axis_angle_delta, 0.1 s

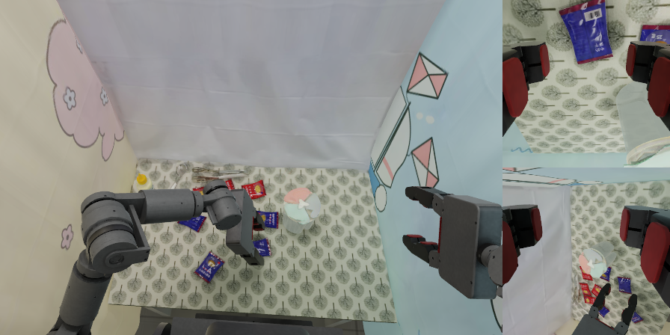R 380 -398 439, 56 1 -83, -83 -3 -56, 106. L 385 1 79, 0 -26 -96, 100 -3 1, 106. Camera 37 11 1261, 49 3 -87, 6 -100 0

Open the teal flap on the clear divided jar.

right rotation: -0.46 -0.26 -0.85 0.1
left position: -0.6 -0.4 -0.4; rotation: -0.44 0.85 -0.30 0.6
